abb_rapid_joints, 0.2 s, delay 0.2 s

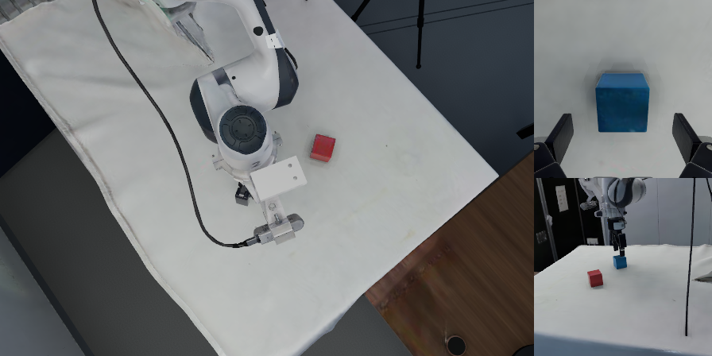R joints -19 27 3 -120 -2 147 -50, 562 -158 65, 0 0 -100, 58 -81 0, 88. Camera 724 -242 934, -15 12 -98, 63 78 0
MoveAbsJ [-18.7,27.2,3.0,-119.8,-2.3,147.0,-50.4], vmax, fine, tool0;
g_MoveTo 88.4;

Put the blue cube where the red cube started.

MoveAbsJ [-18.6,31.3,2.8,-119.0,-2.6,150.2,-50.3], vmax, fine, tool0;
g_MoveTo 88.3;
